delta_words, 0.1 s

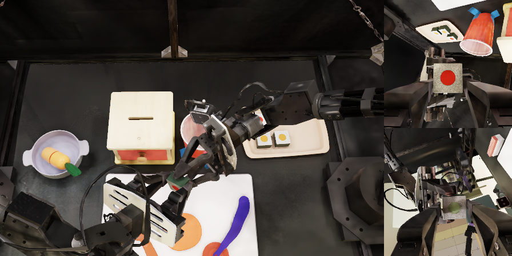R -8 630 207, -80 8 -60, 21 96 -15, 40. L -15 621 197, 57 57 60, -81 28 51, 36. Camera 866, 2 90 44, 100 -2 0

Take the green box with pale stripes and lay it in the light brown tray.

R left 1 down 1 near 3 tipaway 0 close 18 L away 1 tipaway 0 close 15
